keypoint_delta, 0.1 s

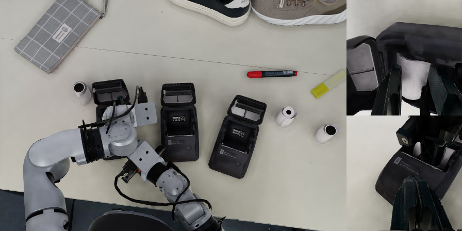R -116 872 226, -72 27 63, 66 0 75, 0. L -136 881 298, -14 93 34, 14 36 -92, 26. Camera 915, 0 95 33, 100 0 0

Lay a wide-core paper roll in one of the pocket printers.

R502506499503509499504509499 L502506499496492523504511475
